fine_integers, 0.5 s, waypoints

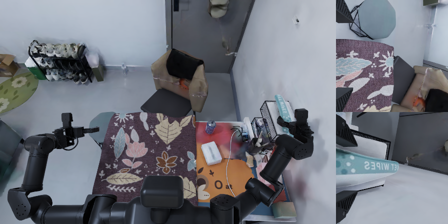R 556 -709 332, 81 -14 -56, -1 -97 23, 82. L 492 452 262, 60 -22 -77, -7 -97 22, 108. Camera -80 -40 1321, 55 3 -83, 3 -100 -1
55597,-70871,33202,26015,1489,13383,8161,49217,45216,26167,27491,88,9391,10780

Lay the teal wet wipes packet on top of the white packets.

53503,-67936,42202,26037,1496,13352,9729,49176,45161,26094,27493,66,9384,10780
